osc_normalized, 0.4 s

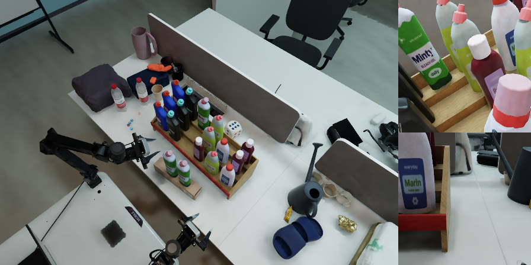R 249 -309 175, 100 -3 -3, -3 -100 2, 88. L 304 64 336, 93 -28 -22, -35 -85 -40, 57. Camera 46 -476 1364, 37 37 -85, 71 -70 1

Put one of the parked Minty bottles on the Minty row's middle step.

[0.000, 0.000, 0.000, 0.000, 0.000, 0.000, -1.00, -0.097, -0.136, -0.013, 0.010, -0.011, -0.023, -0.32]
